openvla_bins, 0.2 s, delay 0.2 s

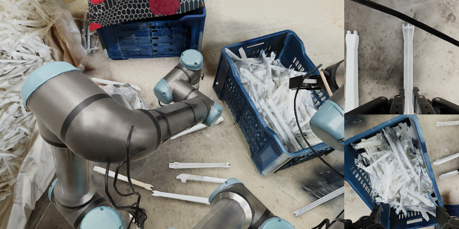R 369 -75 665, 5 0 100, -100 -4 5, 88. L 63 -32 1073, 0 47 88, -31 -84 45, 15. Camera 963, 0 -47 -88

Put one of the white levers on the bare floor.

128 128 128 128 128 128 255 128 128 128 128 128 128 0
